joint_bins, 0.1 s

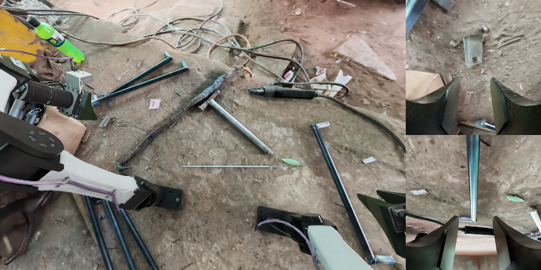R joints -73 71 53 -73 -12 87, 117 -380 118, 19 8 -98, -34 94 1, 46. L joints 52 112 95 -66 15 67, 246 530 102, 28 -5 -96, -27 -96 -3, 41. Camera 94 6 551, 28 16 -95, 17 -98 -11

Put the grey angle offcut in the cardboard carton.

128 128 128 128 128 128 134 128 128 127 129 128 127 121
